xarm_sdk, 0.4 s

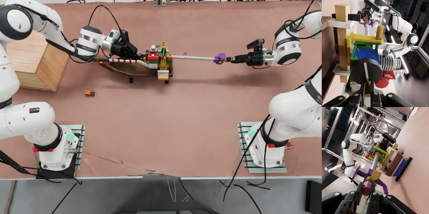R 392 -363 153, -4 100 4, 41 6 -91, 17. L 404 97 170, -46 -89 8, 16 1 99, 13. Camera -225 8 1027, 37 -1 -93, -2 -100 0
right.set_servo_cartesian([392.2, -363.4, 153.0, -87.2, -24.5, 1.1])
right.set_gripper_position(166)
left.set_servo_cartesian([403.7, 97.3, 170.1, 85.3, 8.0, -28.0])
left.set_gripper_position(122)

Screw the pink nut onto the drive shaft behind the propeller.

right.set_servo_cartesian([392.6, -359.5, 152.2, -87.7, -24.4, 0.6])
right.set_gripper_position(3)
left.set_servo_cartesian([399.8, 96.3, 171.9, 84.6, 8.0, -28.8])
left.set_gripper_position(0)
